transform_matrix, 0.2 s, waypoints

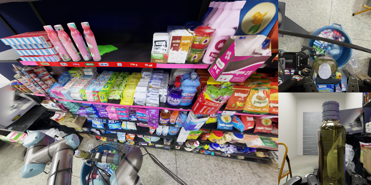R 171 570 822, -7 100 0, 100 7 0, 53. L 151 582 1013, 0 0 -100, -8 100 0, 56. Camera 80 -16 1773, 69 16 -70, 15 -99 -8
right matrix: 0.001 0.998 -0.066 0.171 0.003 0.066 0.998 0.570 1.000 -0.001 -0.003 0.822; gripper: 0.053
left matrix: -0.997 -0.077 -0.001 0.151 -0.077 0.997 -0.001 0.582 0.001 -0.001 -1.000 1.013; gripper: 0.056

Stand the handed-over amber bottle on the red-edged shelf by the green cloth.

right matrix: 0.001 0.998 -0.060 0.175 0.002 0.060 0.998 0.572 1.000 -0.001 -0.002 0.829; gripper: 0.014
left matrix: -0.997 -0.076 -0.002 0.151 -0.076 0.997 -0.003 0.582 0.002 -0.003 -1.000 1.013
